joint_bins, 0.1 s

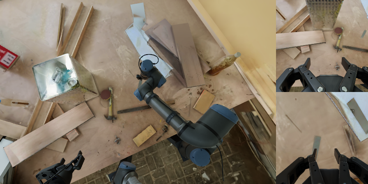R joints -70 -123 -83 -64 90 44, 687 -206 82, -1 0 -100, -42 -91 0, 51. L joints -46 -54 -110 -85 70 40, 380 364 415, 48 -2 -88, -2 -100 1, 88. Camera 439 -38 1083, 17 -7 -98, -40 -92 0

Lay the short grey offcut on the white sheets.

131 128 128 129 129 141 152 128 128 128 128 128 128 255
